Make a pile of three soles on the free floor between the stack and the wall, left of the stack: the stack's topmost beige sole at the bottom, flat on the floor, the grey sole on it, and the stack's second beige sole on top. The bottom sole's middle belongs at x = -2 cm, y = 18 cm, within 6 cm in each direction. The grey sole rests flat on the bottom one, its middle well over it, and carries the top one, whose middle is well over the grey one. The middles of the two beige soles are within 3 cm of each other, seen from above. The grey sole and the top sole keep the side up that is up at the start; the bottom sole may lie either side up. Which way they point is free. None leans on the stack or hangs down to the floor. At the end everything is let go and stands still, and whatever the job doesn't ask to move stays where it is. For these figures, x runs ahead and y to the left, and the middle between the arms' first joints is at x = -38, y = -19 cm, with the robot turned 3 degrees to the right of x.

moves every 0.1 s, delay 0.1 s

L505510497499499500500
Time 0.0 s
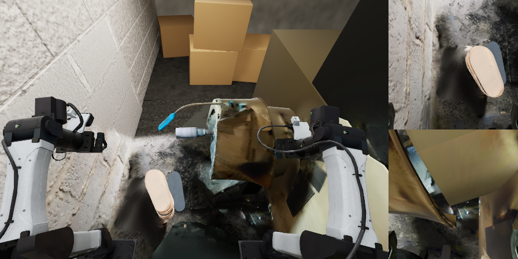C549 R589633341501590544600500498098 L409632343501588548600498502099

L510521493497498499500
L516531489496497499500
L517531487497495499500
L517530488498494500500
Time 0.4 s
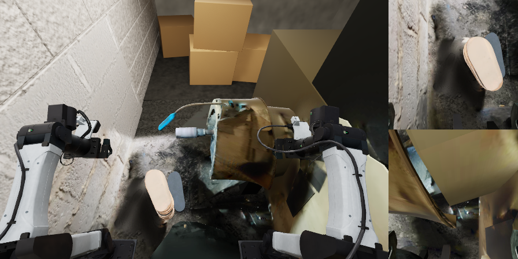C549 R589633341501590544600500498098 L412641340502591542600497502099

L510519493500494500500
L510520494499493500500
L511523493499493499500
L516532489497493499500
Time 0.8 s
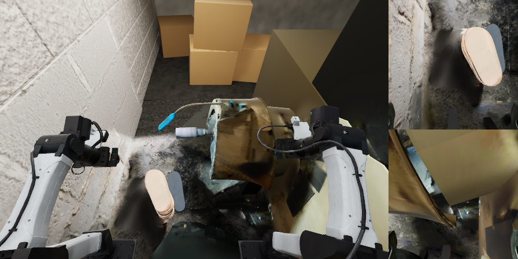C549 R589633341501590544600500498098 L417650337501592538600497505099

L512524491498494499500
L511523492499493499500
L512525493499492500500
L516532489498492499500
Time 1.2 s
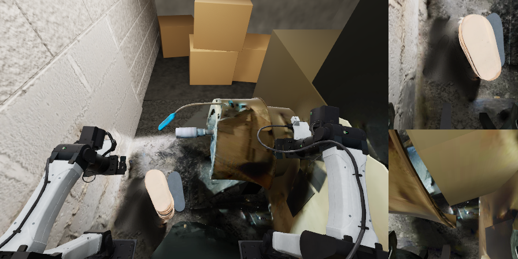C549 R589633341501590544600500498098 L422660333501594533600496508099

L512524492498493499500
L510524493499492499500
L512525493499492500500
L516533489497493500500
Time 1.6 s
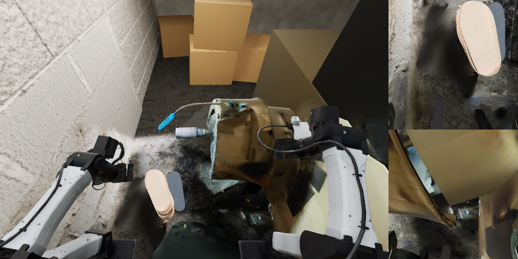C549 R589633341501590544600500498098 L427671330500596529599496512099

L511525491498493500500
L510525492498492499500
L512528493498492499500
L516535489496493499500
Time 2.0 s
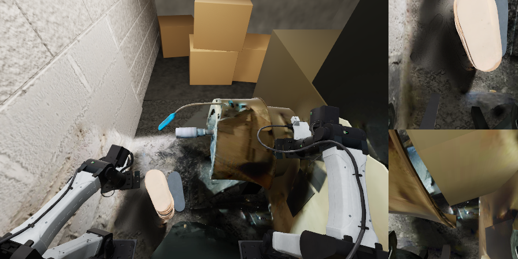C549 R589633341501590544600500498098 L432680326500597525599496516099

L512528491496493500500
L511527493497492500500
L512529493497492500500
L515536489495492500500
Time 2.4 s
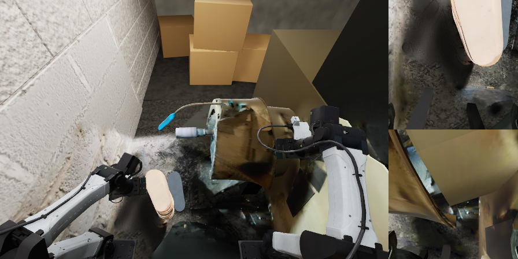C549 R589633341501590544600500498098 L437690323500598520598496519099

L511529490496493500500
L512528492497493500500
L514529492497492499500
L517537489495493499500
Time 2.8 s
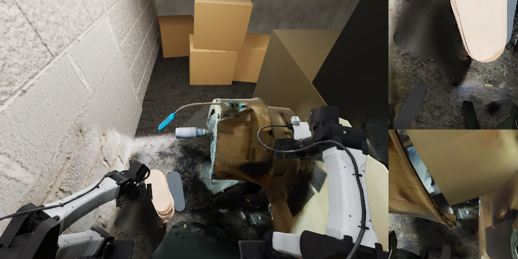C549 R589633341501590544600500498098 L442701319499599516597497523099

L512529490496493499500
L514528491497493498500
L517529492497493497500
L520537487494493498500
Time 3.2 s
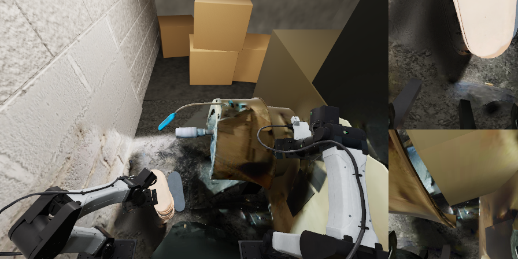C549 R589633341501590544600500498098 L446711316499599511596498527099

L515530488495493498500
L516529491496493498500
L517531493497493497500
L519538491495494498500
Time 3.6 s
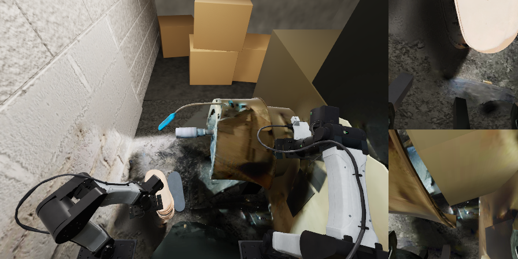C549 R589633341501590544600500498098 L451722313499600506595499530099

L514528492496494498500
L515528498497495498500
L516530503498495497500
L517536503497496498500
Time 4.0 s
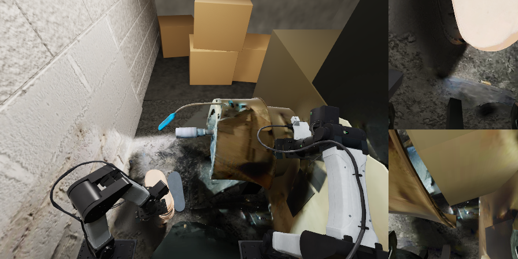C549 R589633341501590544600500498098 L455732311499600503594500534099

L517536507498497498500
L517531510500497498500
L515527511
L511523508
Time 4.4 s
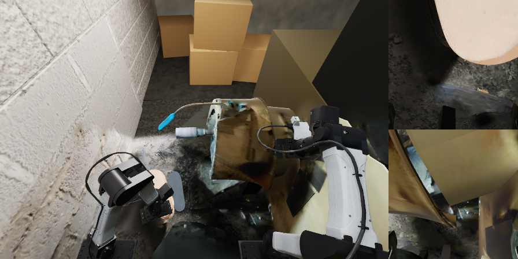C549 R589633341501590544600500498098 L459744313500600501593500536099

L507515503
L504513500
L502511499497499501500
L501512497497499502500
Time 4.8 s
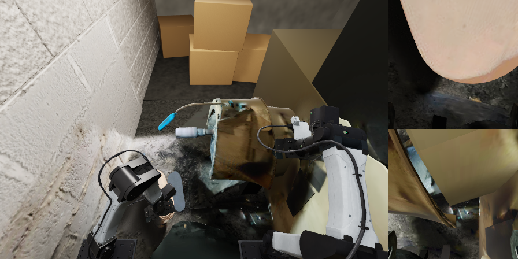C549 R589633341501590544600500498098 L463749317502600503593497536099

L500512496496499502500
L499511496496499502500
L499511495496500502500
L499510495496499502500
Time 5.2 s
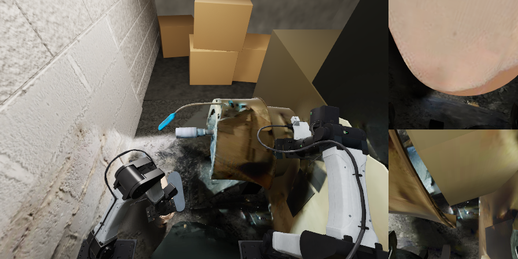C549 R589633341501590544600500498098 L464752318502600503593497536099

L498509494496499502500
L497506493496500502500
L496504492496499502500
L496503492496499502500
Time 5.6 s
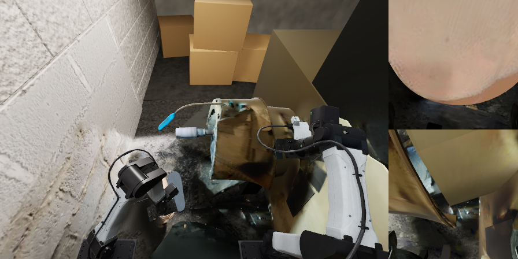C549 R589633341501590544600500498098 L465754319502600503593497536099

L495503492496499502500
L495503492496499502500
L495503492496500502500
L495503491496500502500
L495503491496500502500
L495503491496499502500
L494503491496499503500
L494503491496499503500
L494503490496499503500
L494503490496499503500
L494503490496499503500
L494503491496500503500
L494503491496500503500
L494503491496500503500
L494503491496500503500
L494503491496500503500
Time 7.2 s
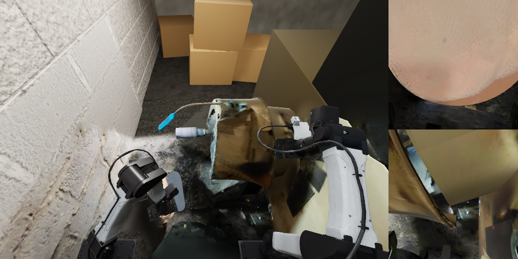C549 R589633341501590544600500498098 L465754319503600503593496536099

L495502492497500502500
L496501494497499502500
L497501495497499501500
L497501494497499501500
L497501495
L496501495
L500501500
L503501506
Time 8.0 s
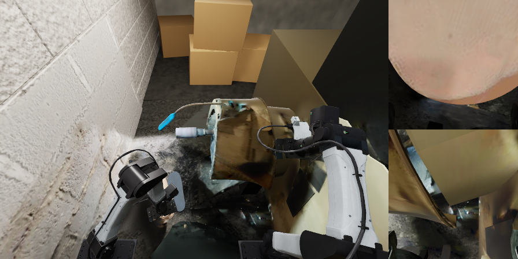C549 R589633341501590544600500498098 L465754318502600502593497536099

L502501511
L498501513498499502500
L493502505497499503500
L488502503496499503500
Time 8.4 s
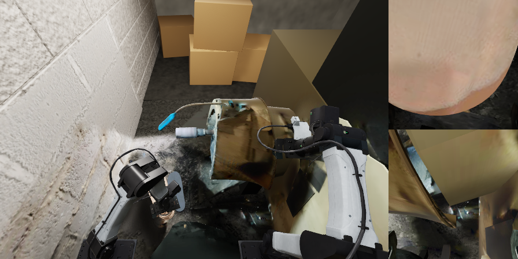C549 R589633341501590544600500498098 L468754323503600504593496537099

L487502503496500503500
L487502505497501503500
L490502504497501502500
L491501502497501502500
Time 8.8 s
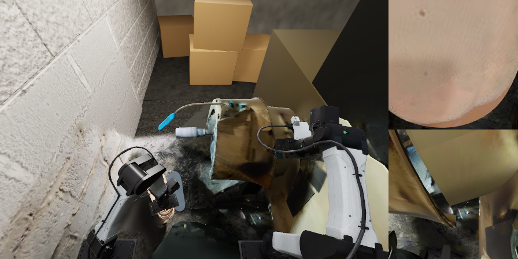C549 R589633341501590544600500498098 L466754325502600503592497538099

L491501503497501502500
L491501505
L491501506
L492501504
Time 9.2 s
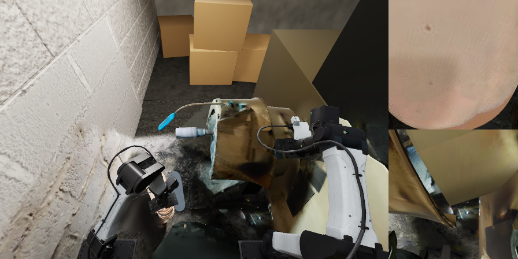C549 R589633341501590544600500498098 L465754327501600502593498538099

L494501501
L495502499
L495502498
L496502498
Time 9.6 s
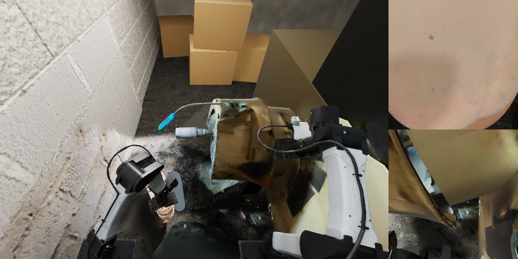C549 R589633341501590544600500498098 L464754328501600501593498538099

L496501499
L496501499
L496501499
L495501498
L496501498
L496501498
L496501498
L496501498
L496501498
L496501498
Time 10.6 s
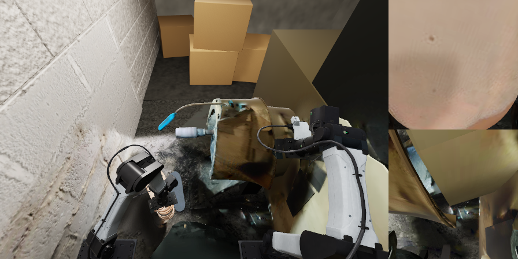C549 R589633341501590544600500498098 L464755328501600501593499537099

L497501499
hold
hold
hold
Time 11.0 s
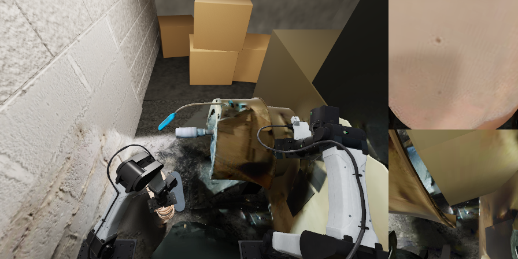C549 R589633341501590544600500498098 L463755328500600500593500537099

hold
L500500499500500500460
L500500499500500500460
L500500499500500500460
L500500499500500500460
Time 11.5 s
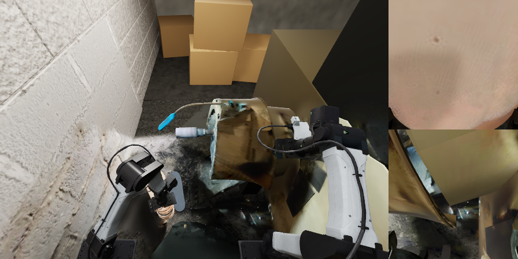C549 R589633341501590544600500498098 L463755328500600500593500537092

L500500499500500500460
L500492499
L500485499
L500475499
L500465500
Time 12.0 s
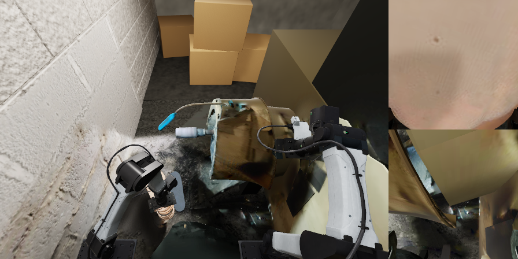C549 R589633341501590544600500498098 L463754327500600499593501537092

L502470504
L503479504
L501490501
L500493500
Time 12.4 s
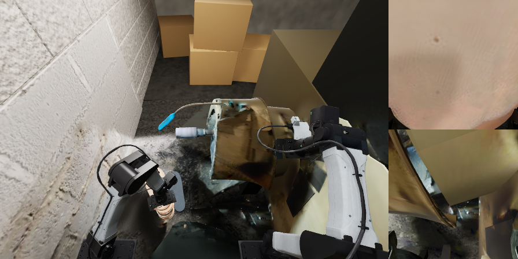C549 R589633341501590544600500498098 L463748327500600499593500537092

L501493502
L502493503
L502493503
L502493504
L502493504
L503493504
L503493504
L503493505
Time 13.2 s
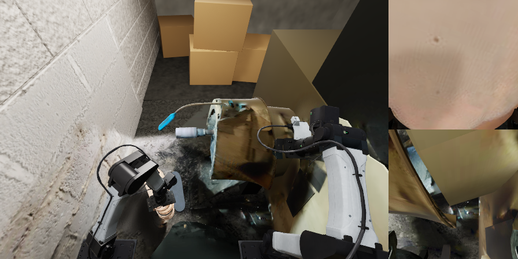C549 R589633341501590544600500498098 L462748326499600498593502537092

L503493505
L503493505503500499490
L503493505
L503493505503500499490
L503493505503500499490
L503493505503500499490
L503495505
L502497503
hold
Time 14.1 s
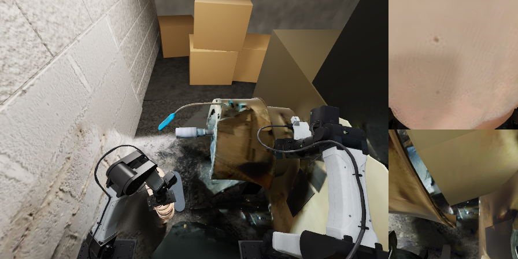C549 R589633341501590544600500498098 L463746327500600499593500537092

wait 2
L490500501501501500490
L479500500501502500490
L466500499501504500490
L459500501501505500490
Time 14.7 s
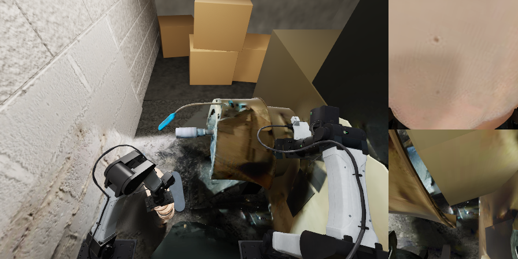C549 R589633341501590544600500498098 L459746326500600498593501537092

L460500503502507499490
L461500505503509499490
L461500505503511499490
L460500505503511499490
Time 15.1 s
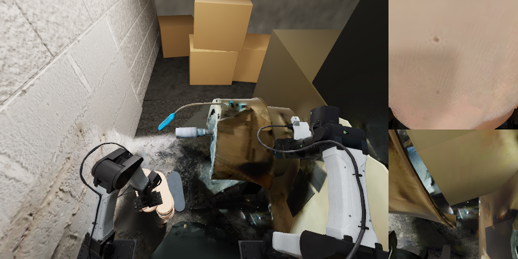C549 R589633341501590544600500498098 L445746324500600497594501535092

L473500506503509499490
L472500505504510499490
L469500505504510499490
L460501503503510499490
